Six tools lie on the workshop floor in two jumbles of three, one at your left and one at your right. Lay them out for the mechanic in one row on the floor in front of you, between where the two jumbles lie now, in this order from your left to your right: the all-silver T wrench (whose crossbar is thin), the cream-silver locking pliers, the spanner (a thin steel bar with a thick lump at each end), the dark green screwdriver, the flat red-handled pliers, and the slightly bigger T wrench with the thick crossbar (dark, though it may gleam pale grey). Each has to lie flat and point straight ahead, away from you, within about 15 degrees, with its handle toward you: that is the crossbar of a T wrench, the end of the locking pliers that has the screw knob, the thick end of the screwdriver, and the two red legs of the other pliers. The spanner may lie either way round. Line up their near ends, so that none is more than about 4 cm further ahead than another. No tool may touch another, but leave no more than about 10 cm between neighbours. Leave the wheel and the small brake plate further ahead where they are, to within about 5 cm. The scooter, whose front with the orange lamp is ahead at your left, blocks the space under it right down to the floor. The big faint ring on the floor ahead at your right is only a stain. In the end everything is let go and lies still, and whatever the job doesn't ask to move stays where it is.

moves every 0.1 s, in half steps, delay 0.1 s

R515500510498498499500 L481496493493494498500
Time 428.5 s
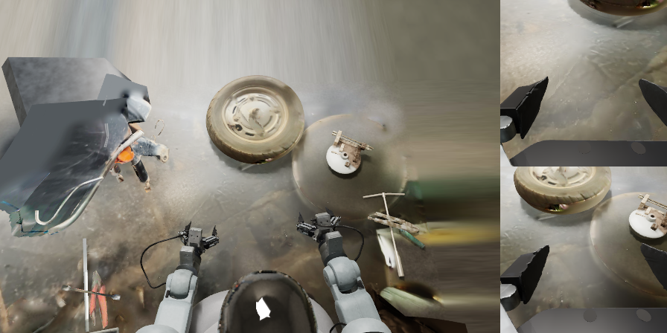C569 R555835340486558580598499518092e591783192 L454869336513559580599499485093e435789192

R532502520493498498500 L464492483486490495500
R554500533493498496500 L447482479484486496500e470486487
R560500538492496494500e555494551 L440478477482482495500e463484487
R566502536490496494500e567486555 L440478477482482496500
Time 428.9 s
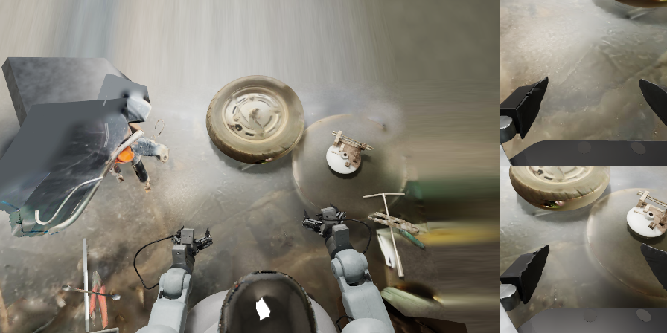C569 R561836344484562577598499521092e595783197 L446868332508567574600494494093e433788190

R566502536490496494500 L442478476484482496500
R567506532490496494500 L437480475484480496500e478490494
R568506529490496494500 L435482476482478496500e471490500
R571508526490496494500e571462547 L437482475483480498500
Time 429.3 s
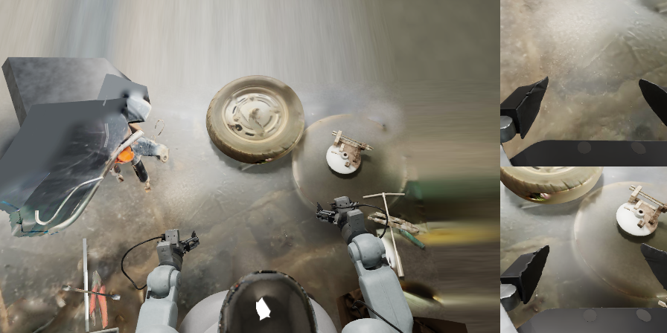C569 R573837350484568571597498524092e607780207 L433865326500576565599491510093e429786189

R571508524490496494500e576452550 L440482477485480498500
R572510520490494492500 L437484475485478498500e432480510
R567512517488494495500 L435486476484478500500e405468517
R571512516489496497500 L437488474484480502500
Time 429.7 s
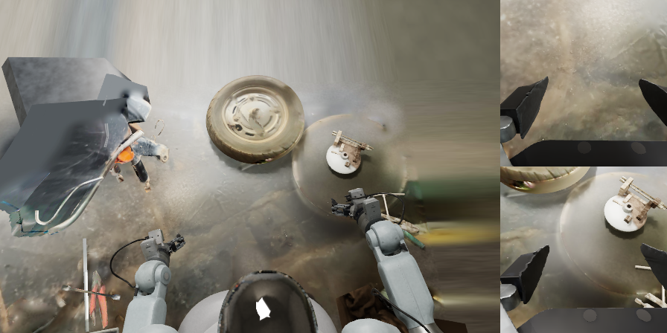C569 R586838354483574565596497529092e619772216 L419862320492584554596492527093e421783190

R572512514491496496500e557442543 L444488476486480502500
R572514512490496494500e560434544 L439490475486478502500e451480517
R577516510490494492500 L436488478486478502500e455482518
R570516508489494497500 L435490476486478504500
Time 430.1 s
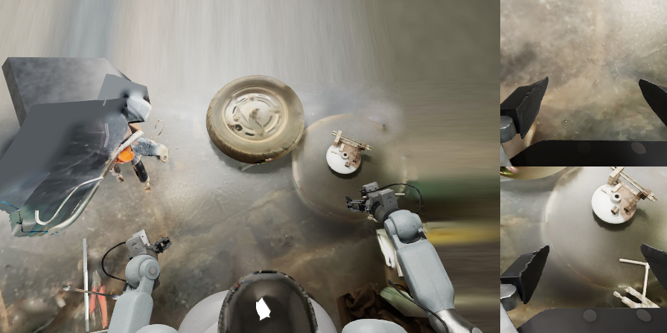C569 R601841357481579558594498533092e629761225 L405860313483590540589497545093e409779193

R574516507488496495500 L437490475488478503500
R574514507490496494500e529452540 L439492473488476503500e479494514
R572514507491496496500e527452540 L433492473487476506500e472490520
R577516502488494495500 L433492475488476508500
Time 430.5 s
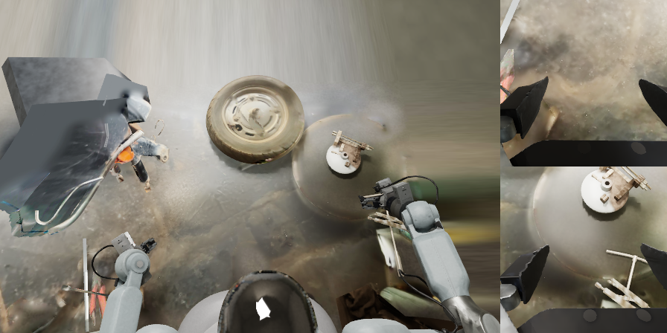C569 R614844358481584551593499537092e634754233 L392858307474593527580505560093e406778196

R575516501488494495500 L435494474489476507500
R577516500491496496500 L439496473489474507500e470488520
R574516497491496496500 L436498472489474507500e457478524
R575518492489496497500 L433496473490478509500
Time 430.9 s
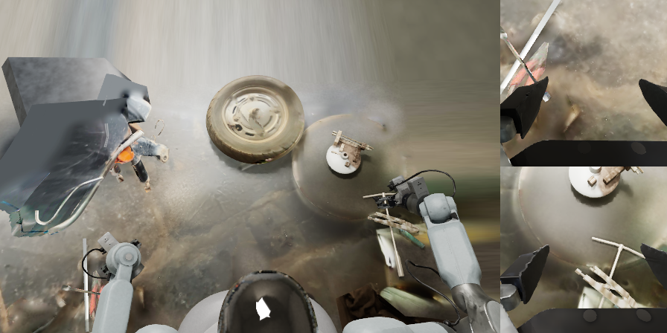C569 R625847358480587544591500542092e636750239 L380857302466593516569513572093e402777200

R572516491491496496500 L436500470490476509500
R571518487491496496500e503486532 L436500472491474511500e469484525
R562520483491496498500e500488531 L443502474492478508500e457474526
R549512489493498498500 L460500482493488506500
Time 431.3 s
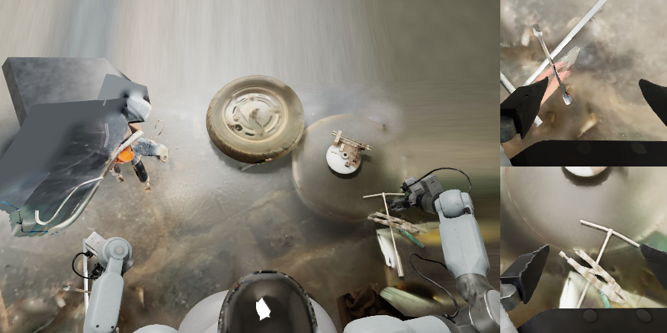C569 R638851355479591537589501546092e636749244 L367856296458591503554522581093e397775204

R538510488495500497500 L471504483495488505500
R528510488496498499500 L471504485496488507500e472478518
R525512487494498500500 L471504485495490505500e464472520
R523508492 L472500489495492505500
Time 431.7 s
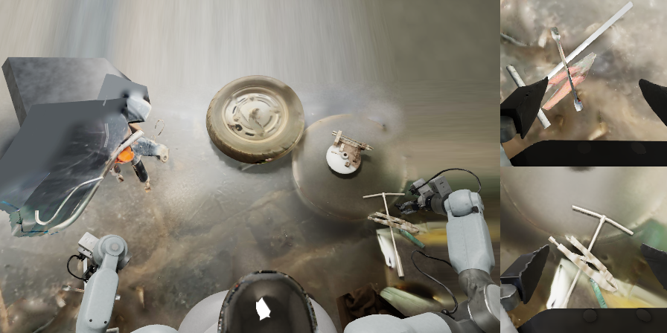C569 R645853352480592533588502547092e635748247 L360857293454589496546527585093e393772207

R517506493498498501500 L481502491497492503500
R515506494 L486504493497494503500e484486510
R514506496498498499500 L488502493499496502500e480482510
R513506494 L485500492499496504500
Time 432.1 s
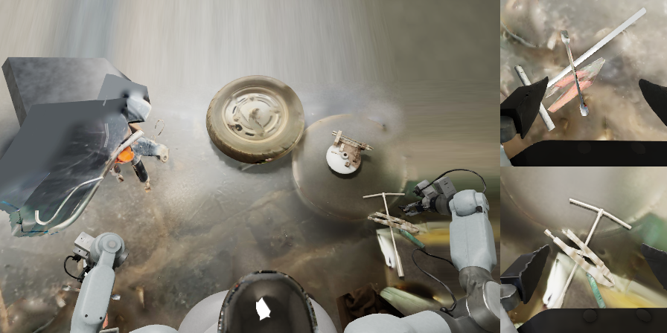C569 R649854350480593531587503549092e635748249 L356857291452587492540530586093e389769210

R511504495 L487504491497496503500
R511504495498500501500 L489504491497496503500
R505504497 L493502498e488488508
L499502498e487488506
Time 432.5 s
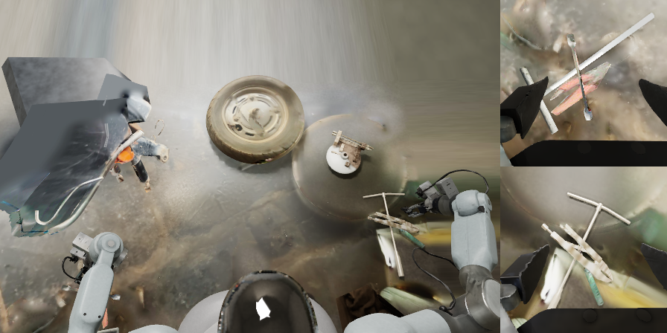C569 R651855350480593530587504549092e634748250 L354857289450586490537532587093e388768211

hold
hold
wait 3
R499510496498492492493 L498514494505496497492
R498518492497484482493 L497528488511494493492
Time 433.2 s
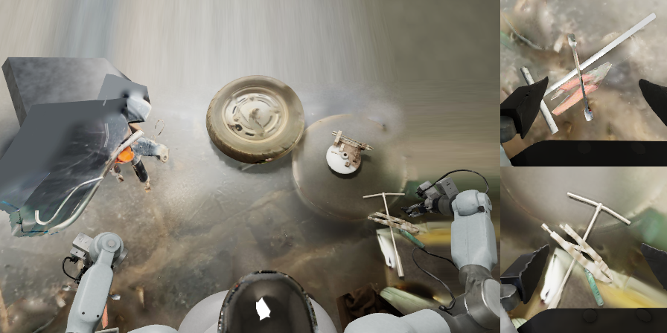C569 R651856349480594529587503550092e634748251 L354857290451586490537531587092e387767211

R489526491496476478495 L493538473511490489494
R490530484493472475500 L493542467511488489500e497484468
R492532486491474475500 L490540463512488491500e497482466
R489530489491474475500 L490538463513488488500
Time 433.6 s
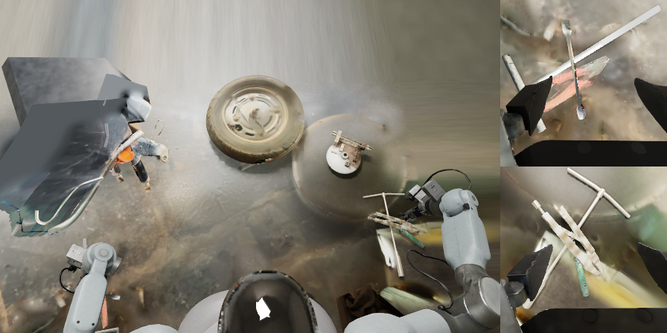C569 R651861347492597523577491564086e634748251 L353865285458591496533520592085e387765205

R489532489489472476500 L491538461513488488500
R487532489490472478500 L491538459511488489500
R487532491490472478500 L494538456511486487500
R491532488488474478500 L493532458511486489500
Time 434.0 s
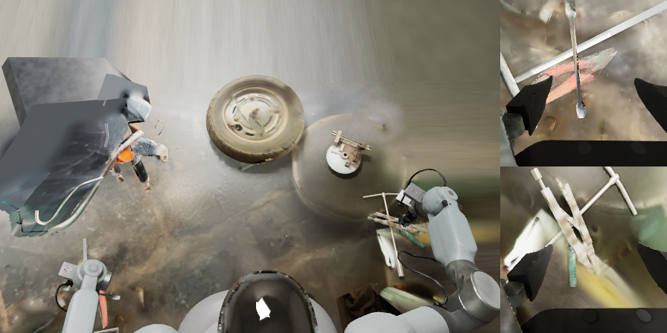C569 R650868344506599515560484578086e633750254 L352873278467594502527507596085e389763197

R490520494492486488500 L494520471506492492500
R492520494491484488500 L496514478503494495500
R500524492489478482500 L496510485505496495500
R490520494491484488500 L498512484503496495500
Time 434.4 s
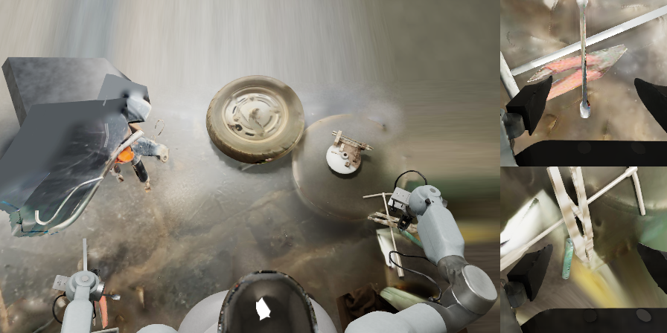C569 R649873342517598510545483587086e631751257 L352877273472596506522501598085e391762193

R494516493492488492500 L495504491
R501514496493488489500 L499500498
R498516492491488490500
R496514493492490492500
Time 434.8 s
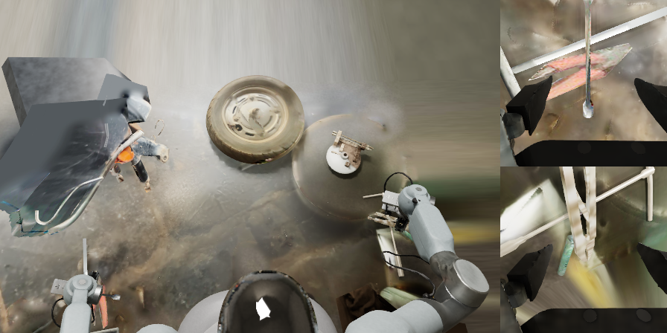C569 R648877341524597506535486593086e628753261 L351878272473596506520500598085e391762191

R499508498497494495500
R499510496495492495500
R501512496494490491500
R497512497494492493500
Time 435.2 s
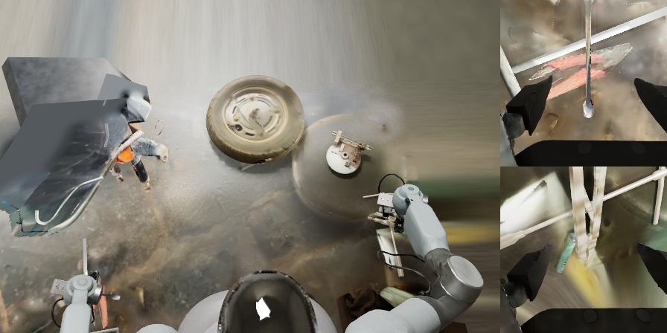C569 R648879340528596504528488595086e627754263 L351878272473596506520500598085e392762191

R497506497
hold
hold
hold
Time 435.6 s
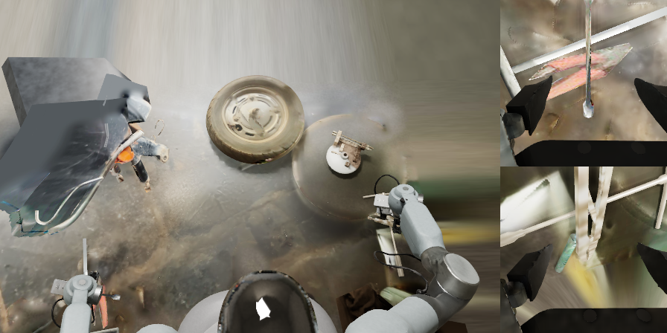C569 R648880340530595503525490596086e625755265 L351878272473596506520500598085e392762191

R510518499499502498482 L496520501501500502460
R516538498499502498482 L490540501501500502460
R515548496499502496487 L488550495498498501463
R521550492 L484548494498498501482
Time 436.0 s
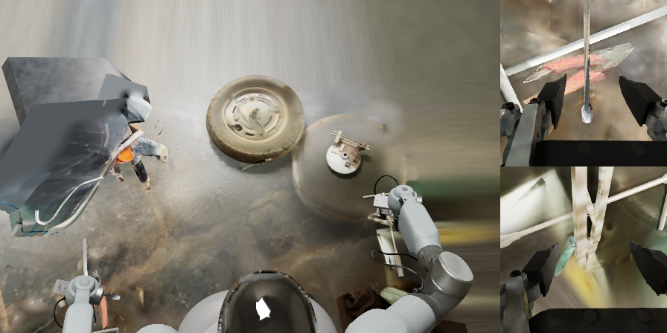C569 R649885340531595502526489596071e622758267 L351883272473596507520499598051e393765193

R519550493497504497500 L485548498500498500493
R523544492 L486546495
R514528498 L490530494
R515522496 L491524496
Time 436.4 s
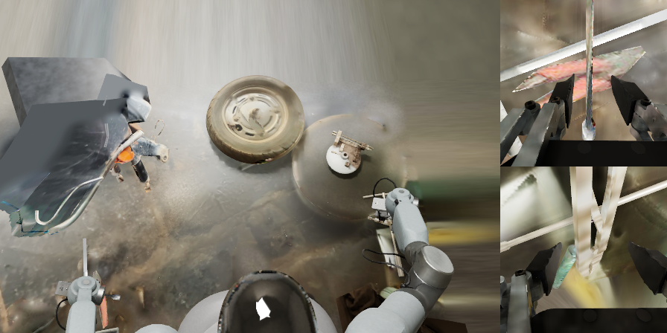C569 R652894340532595501527490596069e615764271 L348892272473596506519499598039e394769198

R512522499 L490524501
R510522497 L493524498
R510516499 L493518498
R510512499 L494514500
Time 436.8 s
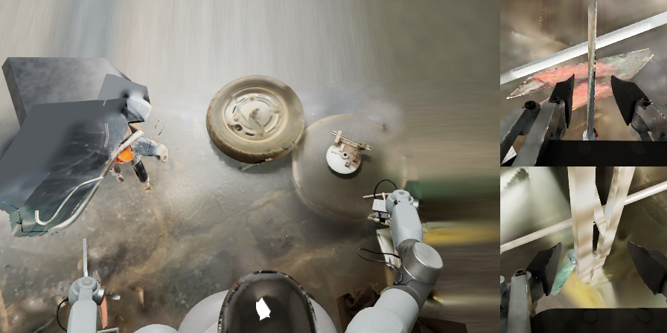C569 R654898339533595501527490596069e609766274 L347897272473596506519499598039e395771200

R508512500 L494514500
R508514500 L495516497
R506508498 L497510497
R506506498 L496508499
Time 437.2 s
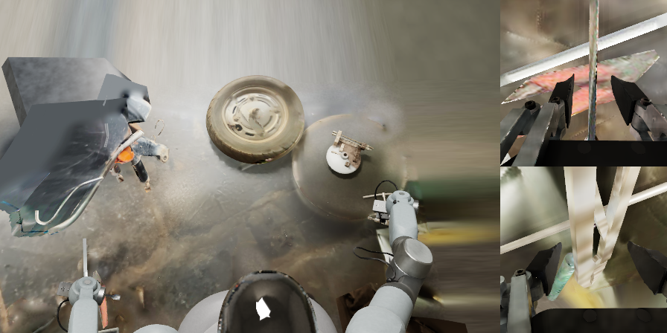C569 R655901340533595501527490596069e604768278 L346899272473596506519499598039e395772202

R506508498 L496508501
R504506499 L498506501
hold
hold
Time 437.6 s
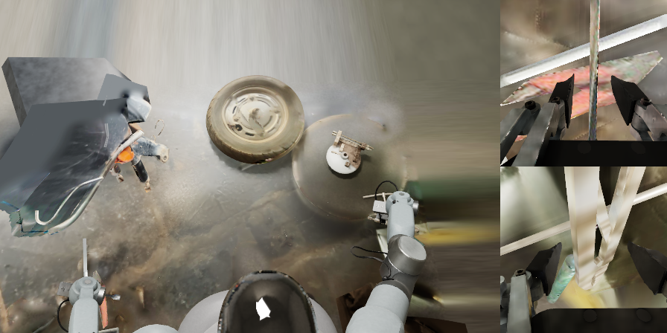C569 R655902339533594500527490596069e601769279 L346900272473596506519499598039e396773203

hold
hold
R498500501499500498460 L500500500500500500461
R498500501499500498460 L500500500500500500461
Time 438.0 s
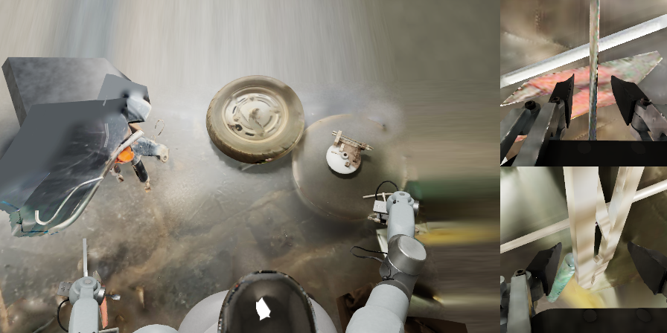C569 R656902339533594500527490596065e601769280 L346900272473596506519499598033e396773203

R496500501500500500460 L500500500500500500473
R498502499500500500460 L500500500500500500481
R499502498500500500460 L500500500500500500481
R499502498500500500460 L500500500500500500481
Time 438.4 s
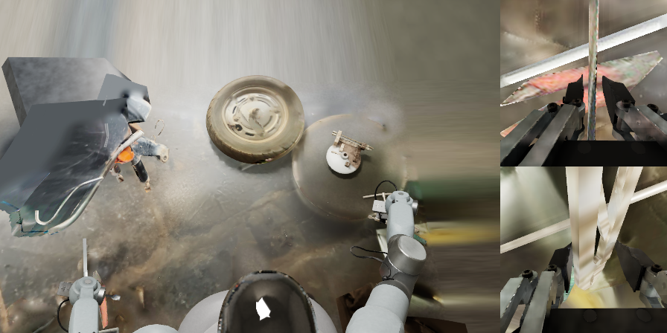C569 R655902340534594501527490596044e602769279 L346900272473596506519499598019e395773203

R499490498 L500488500
R499478498 L500476500
R504444499 L496442501
R500416500 L497416503
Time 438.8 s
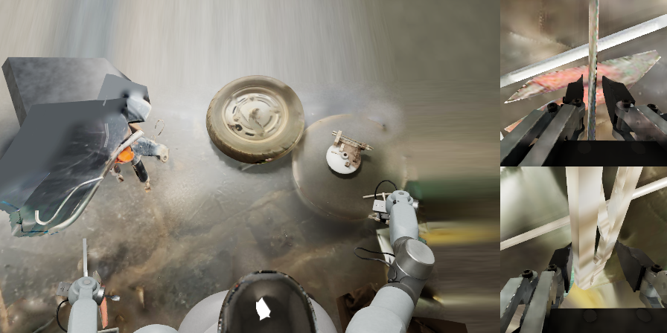C569 R656897339534594499528490596044e610765274 L346895271473596505518500598019e394770200

R483402505 L510402514
R460404507 L529400521
R465444507 L524440518
R484480509 L508478512
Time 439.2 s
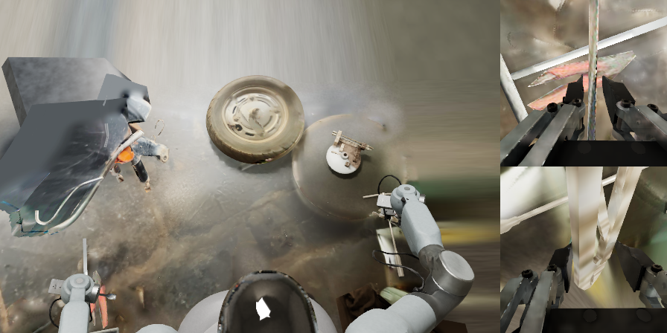C569 R653881338534594500527490596044e624756266 L348880273473596505519500598020e391763194

R499496502
R506496500 Le506506498
R506496500 Le506506498
R504496501
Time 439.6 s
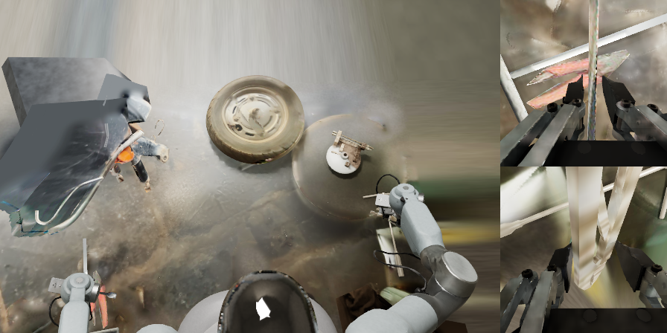C569 R651880339534594501526490596044e625755265 L349878273473596506519499598020e391763193

R504496501 L499496502
R504496501
R504496501
R504496501
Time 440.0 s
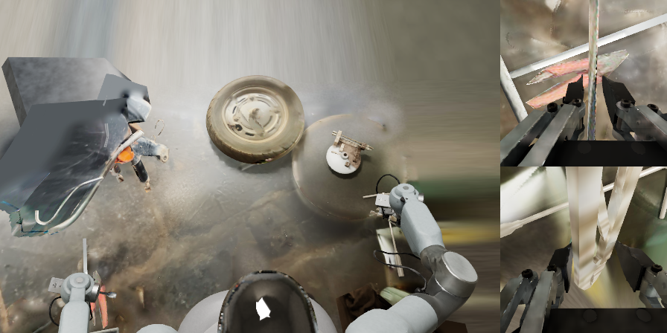C569 R651880339534594500527490596044e625755265 L349878273473596506519499598020e392763193

R504496501
R504496501
hold
hold
hold
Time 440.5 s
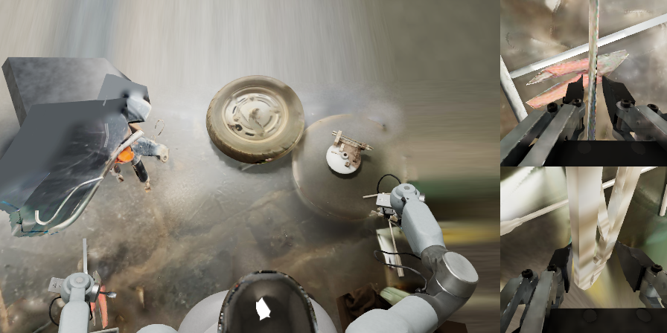C569 R652880339534594500527490596044e625755265 L349878273473596506519499598020e392763193

hold
R470500498499492502490
R443498495499484504490
R425502491498478507490
R427504489497476505490
R428502488497478505490
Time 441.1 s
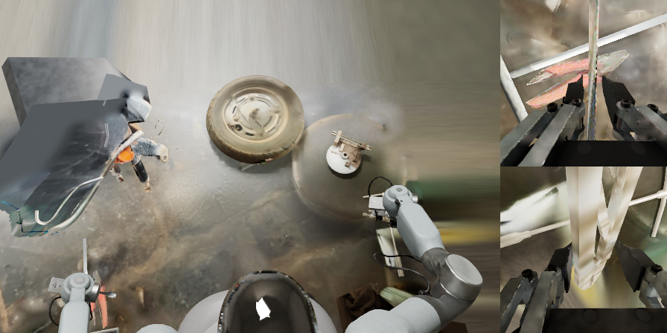C569 R641879339531595504517491598044e627754263 L349878273473596506519499598020e392763193

R427502489497478505490
R428504488497478505490
R427504489497478505490
R428504486497476505490
